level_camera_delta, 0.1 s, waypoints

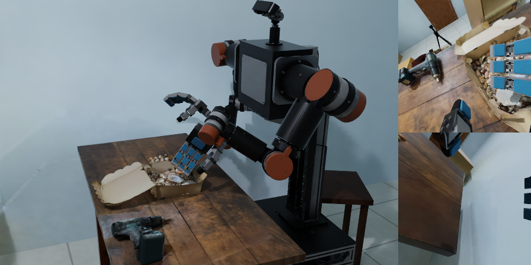R -117 728 2263, -74 62 -25, 34 2 -94, 141, tips -102 -34 150, -164 -200 127, -135 -219 125, -105 -237 123. L -25 742 1604, -49 56 -67, -66 27 70, 60, tips -101 60 139, -110 133 142, -82 147 140, -54 161 136. Camera 859, 0 34 94, 100 0 0

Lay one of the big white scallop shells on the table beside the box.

R500500500500500500501m500500500 L500539505500500500502t500501500i500499500r500499500
